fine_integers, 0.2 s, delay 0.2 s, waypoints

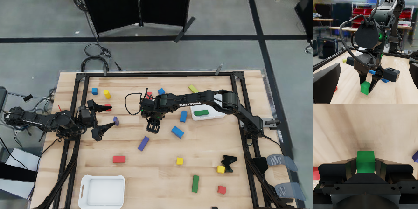R 82 34 32, 8 27 -96, -96 28 0, 30. L 33 221 205, 28 -96 1, -96 -28 7, 79. Camera -314 2 1072, 42 1 -91, 0 -100 -2
8154,3436,3183,-17374,23273,2437,2956,3290,22132,20535,14269,-9930,13666,7940

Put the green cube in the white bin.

8744,634,6983,-17031,23543,2318,1305,3269,22128,20529,14266,-9934,13650,7940
